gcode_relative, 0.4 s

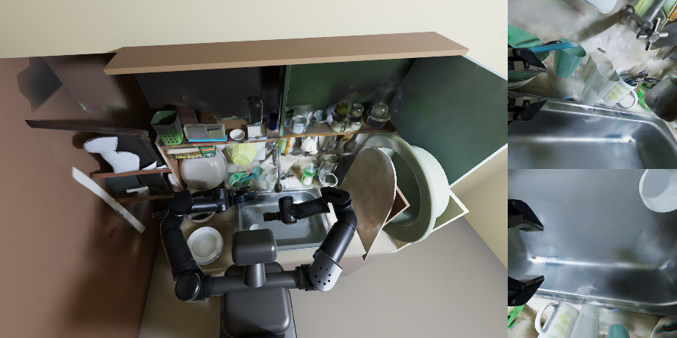R 436 -215 192, 54 -10 -83, 84 7 54, 62. L 583 -9 230, 66 -51 -55, -72 -23 -65, 34. Camera -126 0 1343, 63 -3 -78, -7 -100 -1

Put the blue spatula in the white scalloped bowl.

T1 G91 G1 X0.0 Y0.0 Z0.0 A0.0 B0.0 C0.0 S62.5
T2 G91 G1 X39.1 Y-10.9 Z14.0 A-0.9 B-4.1 C3.9 S33.9
